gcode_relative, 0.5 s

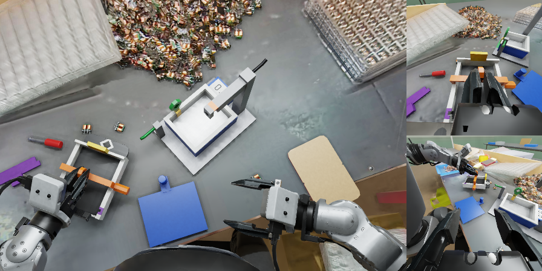R 157 -49 143, 17 92 -34, 98 -19 0, 60. L 215 235 92, 85 -29 -43, -32 -95 0, 8. Camera 107 3 718, 28 0 -96, 2 -100 0

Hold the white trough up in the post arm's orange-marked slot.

T1 G91 G1 X1.7 Y8.8 Z-3.9 A0.0 B0.0 C0.0 S59.7
T2 G91 G1 X-29.0 Y-24.2 Z34.1 A-0.1 B-0.3 C-31.5 S0.0
